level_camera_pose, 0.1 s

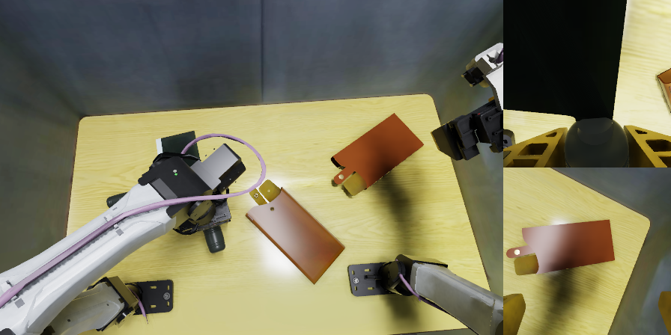R 354 398 202, -3 89 46, 86 -21 47, 93. L -93 597 60, 3 100 -9, 95 0 31, 37. Camera 697, 0 96 28, 100 0 0
R588599300497589546586479547093 L477649265503600491595500531037

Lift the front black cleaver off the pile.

R588599300497589545586480547094 L477646266505600495596497529000
